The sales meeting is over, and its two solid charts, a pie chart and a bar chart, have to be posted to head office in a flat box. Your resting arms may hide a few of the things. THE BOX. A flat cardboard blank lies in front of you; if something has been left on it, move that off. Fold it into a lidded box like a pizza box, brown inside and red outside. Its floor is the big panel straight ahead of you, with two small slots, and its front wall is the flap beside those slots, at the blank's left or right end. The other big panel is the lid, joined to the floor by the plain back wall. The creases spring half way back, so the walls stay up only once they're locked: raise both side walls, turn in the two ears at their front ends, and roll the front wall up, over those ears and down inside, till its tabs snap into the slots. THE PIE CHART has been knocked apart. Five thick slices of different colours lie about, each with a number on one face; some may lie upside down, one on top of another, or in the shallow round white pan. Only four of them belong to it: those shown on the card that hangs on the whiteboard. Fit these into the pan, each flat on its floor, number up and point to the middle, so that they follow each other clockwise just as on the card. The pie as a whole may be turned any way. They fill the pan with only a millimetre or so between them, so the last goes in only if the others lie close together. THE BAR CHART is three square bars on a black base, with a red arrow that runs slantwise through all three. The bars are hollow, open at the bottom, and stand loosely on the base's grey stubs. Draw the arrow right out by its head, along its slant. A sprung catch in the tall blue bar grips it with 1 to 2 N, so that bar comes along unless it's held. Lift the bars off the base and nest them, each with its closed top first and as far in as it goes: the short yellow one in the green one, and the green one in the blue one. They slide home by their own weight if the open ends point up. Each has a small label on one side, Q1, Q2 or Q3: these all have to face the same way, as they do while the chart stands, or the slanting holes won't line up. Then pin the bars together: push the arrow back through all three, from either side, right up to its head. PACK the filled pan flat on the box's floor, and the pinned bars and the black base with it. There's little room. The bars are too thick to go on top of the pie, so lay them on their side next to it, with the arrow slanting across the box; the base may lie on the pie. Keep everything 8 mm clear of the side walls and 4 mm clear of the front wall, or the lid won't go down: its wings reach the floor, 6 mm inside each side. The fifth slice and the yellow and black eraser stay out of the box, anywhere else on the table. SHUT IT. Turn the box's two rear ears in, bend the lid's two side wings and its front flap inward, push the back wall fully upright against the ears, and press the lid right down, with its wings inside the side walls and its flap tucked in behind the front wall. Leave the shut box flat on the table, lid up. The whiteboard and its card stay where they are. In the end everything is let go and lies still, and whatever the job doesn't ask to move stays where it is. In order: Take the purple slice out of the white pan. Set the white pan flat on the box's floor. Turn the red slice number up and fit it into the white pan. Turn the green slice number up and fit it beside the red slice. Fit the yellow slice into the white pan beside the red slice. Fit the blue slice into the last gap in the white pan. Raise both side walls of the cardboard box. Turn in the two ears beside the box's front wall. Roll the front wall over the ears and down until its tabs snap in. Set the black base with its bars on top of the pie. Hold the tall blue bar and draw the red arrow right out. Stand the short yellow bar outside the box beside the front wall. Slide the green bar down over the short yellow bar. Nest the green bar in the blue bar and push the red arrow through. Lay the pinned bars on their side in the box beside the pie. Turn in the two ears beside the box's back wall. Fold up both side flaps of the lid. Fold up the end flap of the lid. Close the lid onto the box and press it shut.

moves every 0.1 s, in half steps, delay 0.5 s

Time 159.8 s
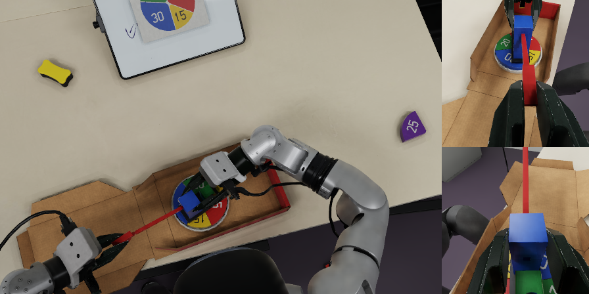C573 R484708291423534447443498582030e556683286 L459695275570552549557500418010e432673207

R505508504 L487486494
R505508504 L492490498506500502491
R507508506 L496492501506500502491
R507508506 L497494503
R505508504 L498494501
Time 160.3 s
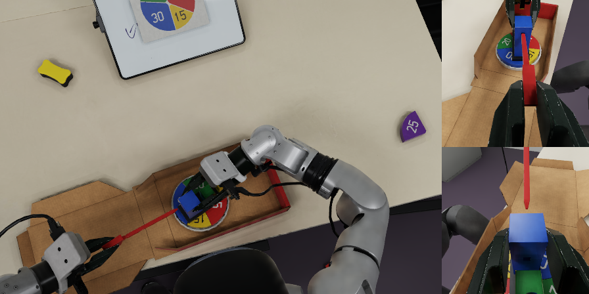C573 R484708291423534447443498582030e556683286 L456692273571552549557500418010e432673206

R505508504 L498494501
R505508504 L498496501
R507508504
R507508506
R505508506
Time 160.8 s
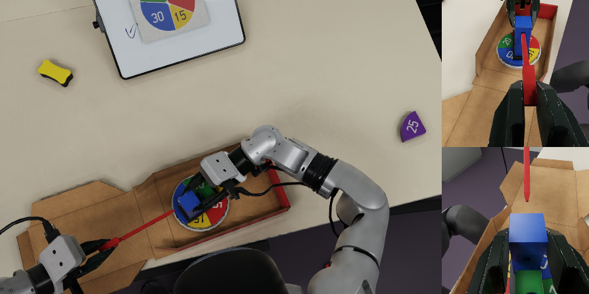C573 R484708291423534447443498582030e556683286 L455691272570551549557501418010e432673205

R505508504
R505508504
R505508504
R505508504
R505508504501504496514 L452500513507482492491
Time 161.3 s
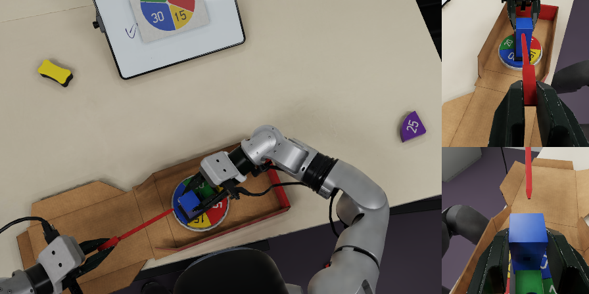C573 R484708291423534447443498582030e556683286 L455691273570551550557503418010e432673205

R505508506 L403500525513464483491
R502498501500500500511 L369502534517450478491
R496488499 L365504533516448475491
R510464509 L413506520509466484491
R522442519504498501500 L460506507504486493491
R528448519510498486500 L496504501
R525468514519500470500
R522492511528500456500 L503498503e497490497
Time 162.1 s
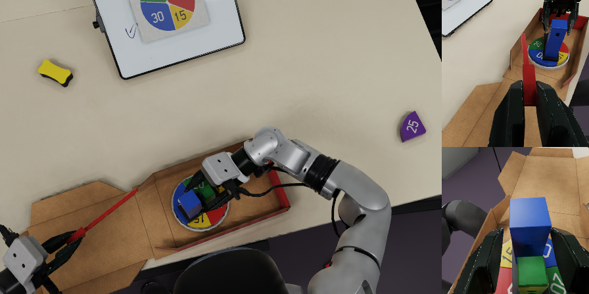C573 R485711292423538449445501584044e557682286 L438690277562540568573502432010e433676206

R522512509533500445500 L503498503e497488497
R523522513537500440496 L504498501
R528524517537502438500
R530524519539504439495
R530524517539504439500
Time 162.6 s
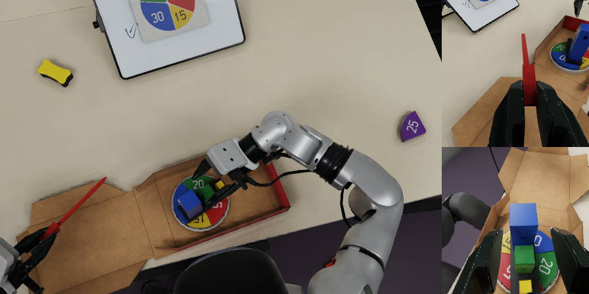C573 R490702296428550452444499583044e559674288 L430692278556535575580501440010e433678207

R530522519539504439500
R531520522539506439500
R531530524537506444500
R531542524534506449500
R522532519522506469500
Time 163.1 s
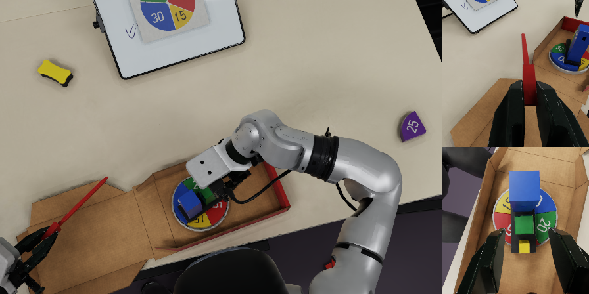C573 R494704299458586471443499582039e554662292 L430691278556534575580500440010e433677207

R512514516513506485500
R506500516507504498500
R500496513506502500500
R500496513506502500500
R499496512
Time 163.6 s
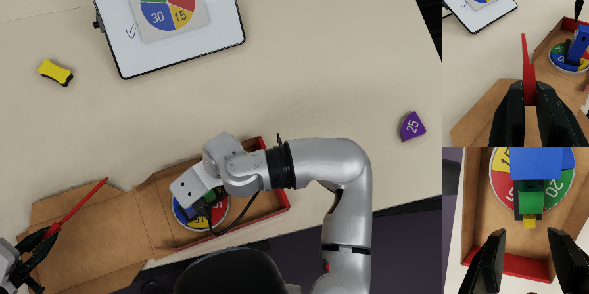C573 R499710300496600494442502581038e541656295 L430691278556534575580500440010e433677207

R500498508
R498498506
hold
hold
hold
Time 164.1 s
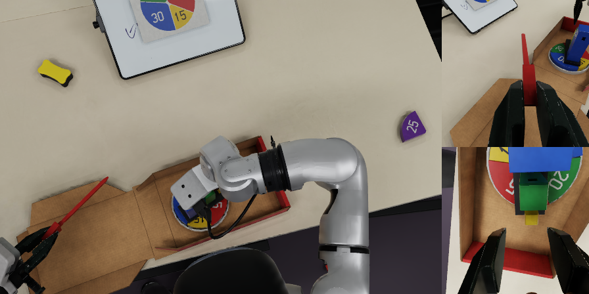C573 R500711301500600498443502582038e539656295 L430691278556535575580500440010e433677207

hold
R498512499500498500500
R496520499
R496526499499496502500
R498522499
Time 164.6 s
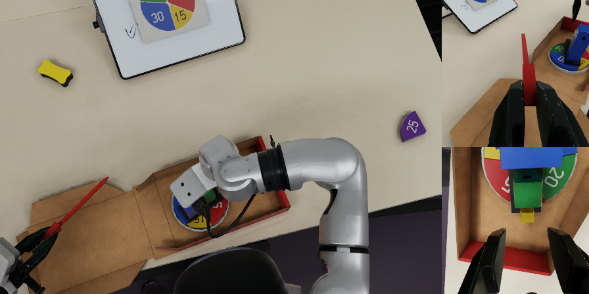C573 R500711302500600499443501582038e539656295 L430691278556535575580500440010e433677207

R500516500
R500516500
R501518498
R501520498
R501516498498498499500
R499510498498498499470
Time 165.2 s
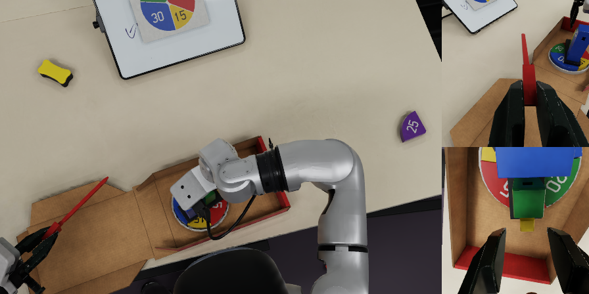C573 R500715302500600499442501582038e538658295 L430691278556535575580500440010e433677207

R498504499500498500470
R501504498500498500483
R501504498500500500495
R501504498498500499495
R501502498498500499495
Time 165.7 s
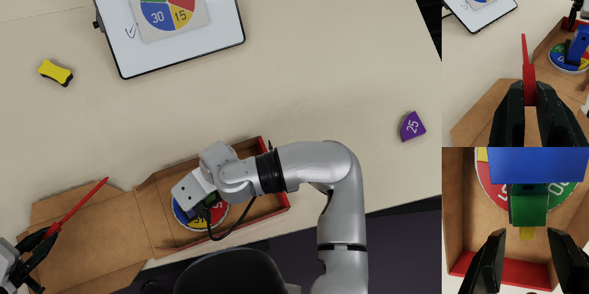C573 R500718302500600499442501581032e538660295 L430691278556535575580500440010e433677207

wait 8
R501486498
R501472498
R509448505500504500490
R519430514502512501490
R551432532501530502490
R578442546499546502490
R598464558499556502490
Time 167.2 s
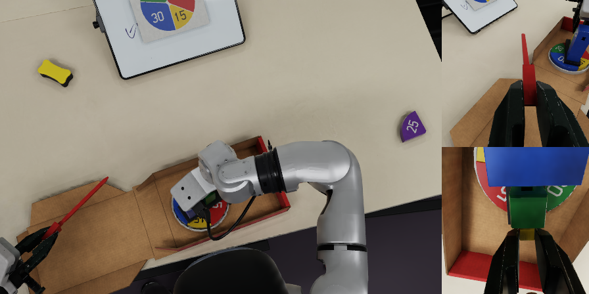C573 R499717302500600499441501581013e539659295 L430691278556535575580500440010e433677207

R600480563499558502490
R598512562501558502490
R593534561502554501490
R575554551502544501490e523524494
R559562547504536501490
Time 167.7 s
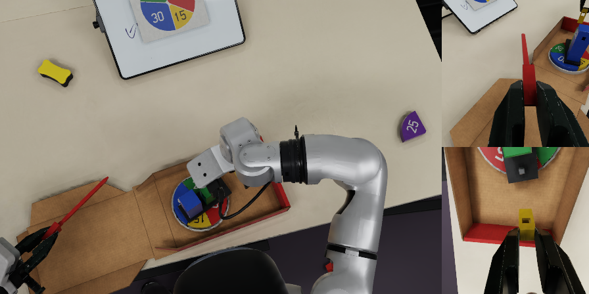C573 R511706309501600499458501591013e547653294 L430691278556535575580500440010e433677207

R536560527503522503490
R518554518504512501490
R499536510503504503490
R497524510503504503490
R497514510503504503490
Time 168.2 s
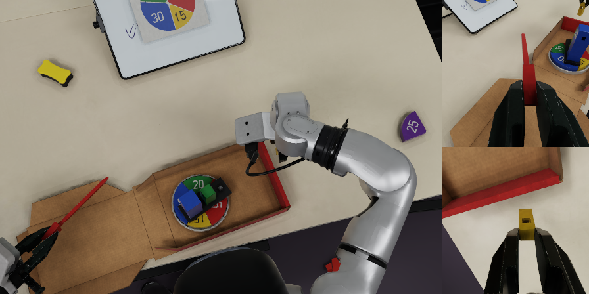C573 R531713320501600498495502600013e556656291 L430691278556535575580500440010e433677207

R498512508
R498506508
R499506504
R499506502
R499506502
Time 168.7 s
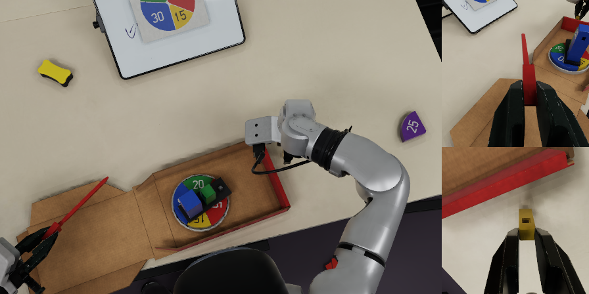C573 R535725322501600498502502600013e557662291 L430691278556535575580500440010e433677207

R499506502
R499506502
R499506502
R499506502
R499506502
R500506500
R500506500
R500506500
R500506500
R499506502502500501518
R500506500502500501518
R501504498500500500513
R499494502
R501494502
R499494502
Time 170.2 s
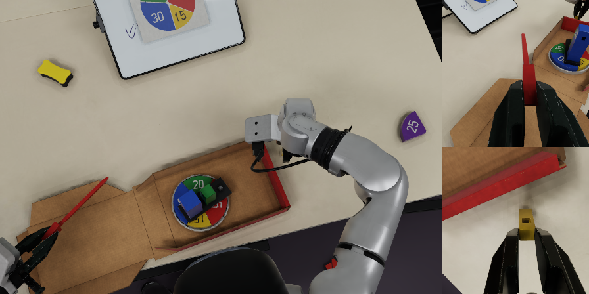C573 R534726323500600499503501600015e556663292 L430691278556535575580500440010e433677207

R499496502
R498472501
R496446499
R470440481500486500500
R449450462498474499500
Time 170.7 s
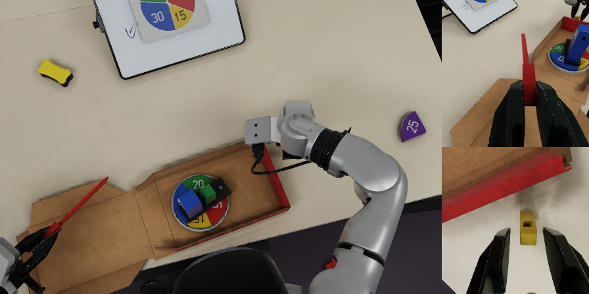C573 R534727323500600499502501600030e556663291 L430691278556535575580500440010e433677207

R423462444496462499505
R409466434497456497505
R402466429497452497506
R403464432498454499500
R403464434500454500505
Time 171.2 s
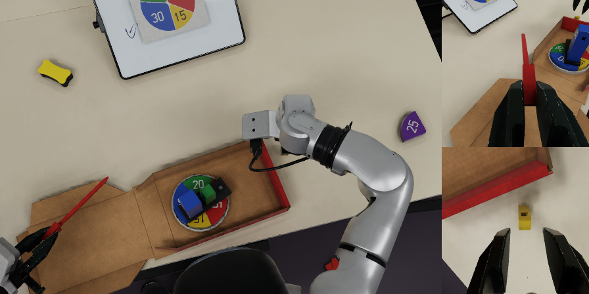C573 R531718322499600501498499600030e556658292 L430691278556535575580500440010e433677207

R401464433499454502500
R413482441498460499500
R425502451498468499500
R456508472498482501500
R479502492499494502500
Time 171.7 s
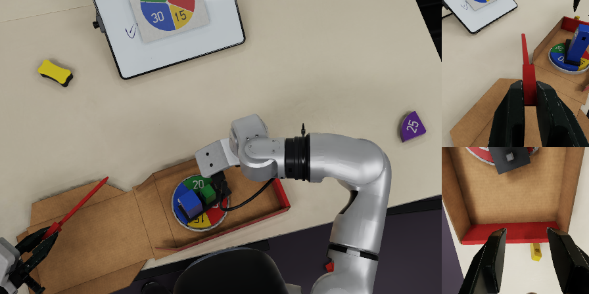C573 R510709309500600500464500593039e546653294 L430691278556535575580500440010e433677207

R495498503
R495498503
R496498501
R496498501
R496498501
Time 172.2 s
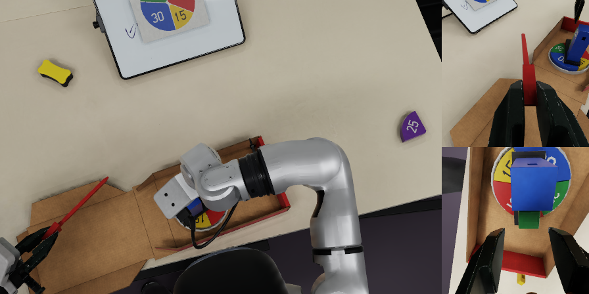C573 R494707298501600498441502581041e532652294 L430691278556535575580500440010e433677207

hold
hold
hold
hold
hold
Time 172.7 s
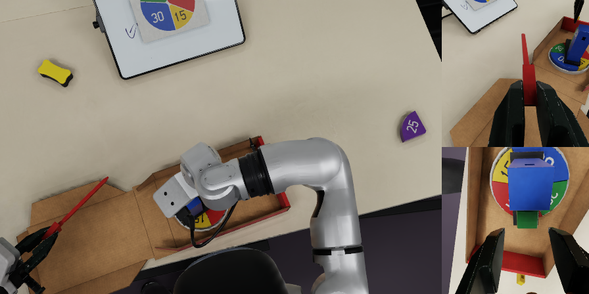C573 R494707298501600498441502581041e532652294 L430691278556535575580500440010e433677207

R499512502
R500522500
R501526498
R502524499
R504518499
R504518499
R504520499
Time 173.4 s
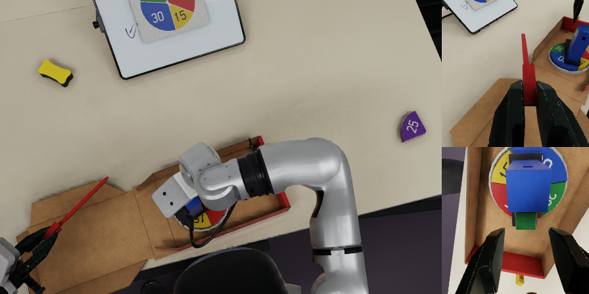C573 R493707298500600499441501581041e532652294 L430691278556535575580500440010e433677207

R504522499
R504520499
R504514501501502498472
R504508499501502498472
R506506500501502498484
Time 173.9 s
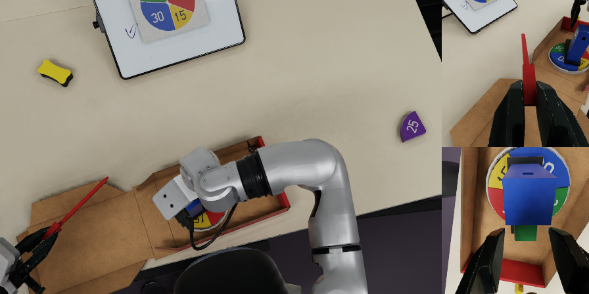C573 R493711298500600499441501581041e531655294 L430691278556535575580500440010e433677207

R506506500500500500492
R504506499500500500492
R504504499500500500492
R504504499
R504504499
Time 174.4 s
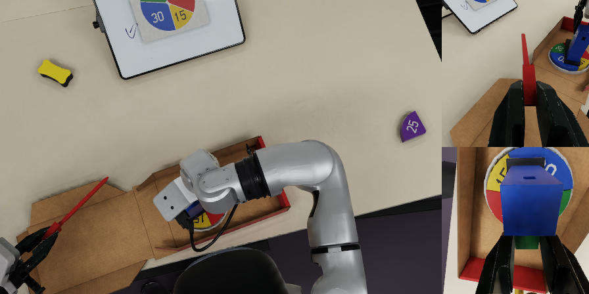C573 R493713298500600499441501581022e531657295 L430691278556535575580500440010e433677207

R504504499
R504504499
R504504499
R504504499
R504504499
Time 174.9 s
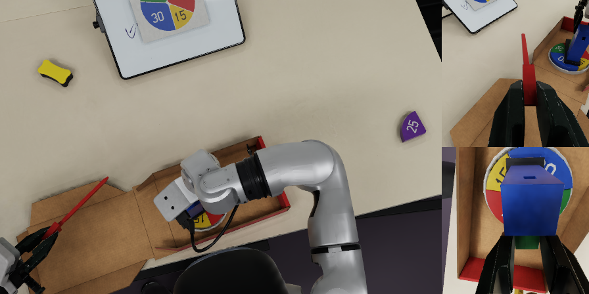C573 R493713298499600499441500581022e531657295 L430691278556535575580500440010e433677207

R504504499
R504504499
R504504499
R504504499
R504504499
R504504499
R504490499
R504474499
R513456506499506498490
R519444508498508499490
R551456525496524499490
R578474540496536501490
R597486554496544501490
R603492553496544499490
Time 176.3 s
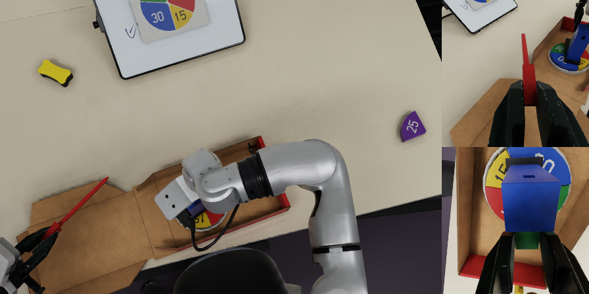C573 R494711299500600500442499581022e533655295 L430691278556535575580500440010e433677207

R603494555496544499490
R603494562498546499490
R600494565500544500490
R596496564500542500490
R564516544500528500490
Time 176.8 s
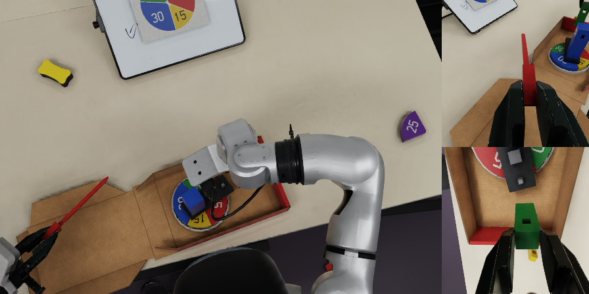C573 R509704308500600500464500593022e545650293 L430691278556535575580500440010e433677207

R536536525500516500490
R512528510
R500508506
R493494504
R491494502
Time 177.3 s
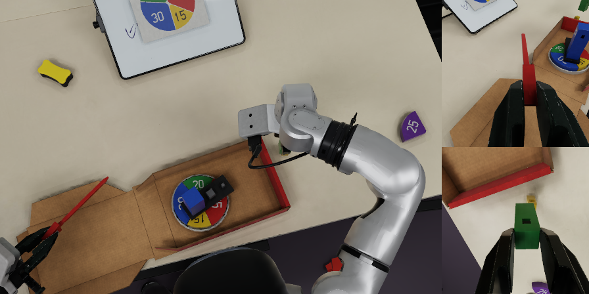C573 R532704321501600499498501600022e557650290 L430691278556535575580500440010e433677207

R491494502
R491494502
R494494500
R496496501
R496498499
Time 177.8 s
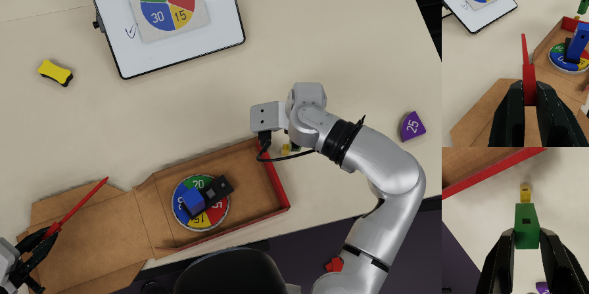C573 R536709323502600499503501600022e558653290 L430691278556535575580500440010e433677207

hold
hold
hold
hold
R496504501
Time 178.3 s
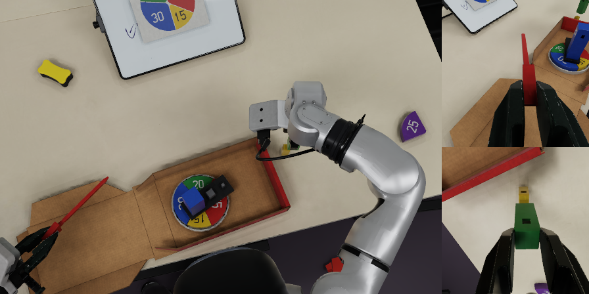C573 R535708323501600499503501600022e558652290 L430691278556535575580500440010e433677207

R492508500
R489512501
R493514502
R498516501
R502518501
R504514501
R502514501
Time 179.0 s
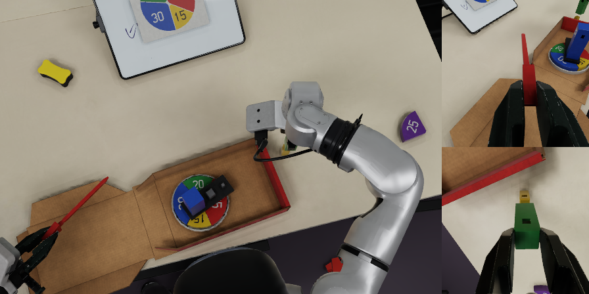C573 R534709323501600499501501600022e558653290 L430691278556535575580500440010e433677207

R502516501
R502514501
R504508501
R504504501
R502504499
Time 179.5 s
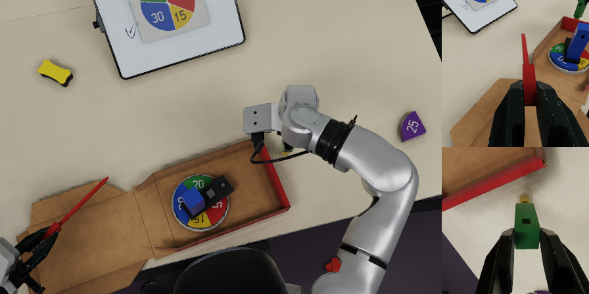C573 R533712323501600499502501600022e557654291 L430691278556535575580500440010e433677207

R504504499
R504504499
hold
hold
hold
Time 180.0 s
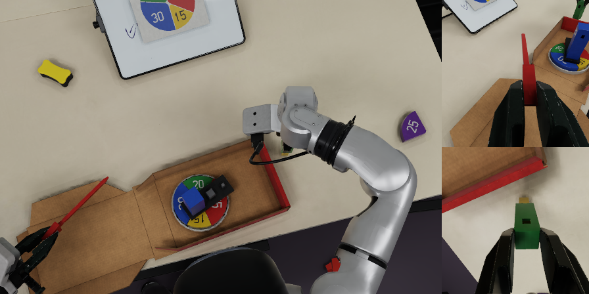C573 R533713323501600499502501600022e556655291 L430691278556535575580500440010e433677207

R502514501
R502524501
R499526502
R496520501
R496514501
R496514501
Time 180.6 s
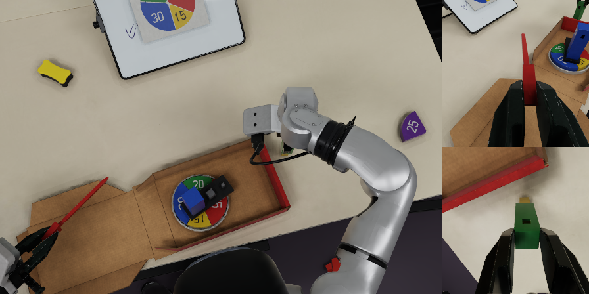C573 R533714323501600499502501600022e557656291 L430691278556535575580500440010e433677207

R496516501
R496516501
R496512501
R496506501
R498504499
